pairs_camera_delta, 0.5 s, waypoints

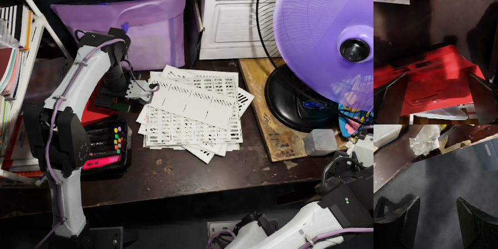R 403 150 616, 63 -10 77, 76 30 -58, 54. L -242 -86 824, -2 43 90, -20 88 -43, 87. Camera 821, 0 -37 -93

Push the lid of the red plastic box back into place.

R: position x=+0 y=+0 z=+0 rotation rx=+0.5 ry=+0.1 rz=-0.1 grip=+1 | L: position x=-6 y=+6 z=+4 rotation rx=-1.8 ry=-0.8 rz=-0.9 grip=+1
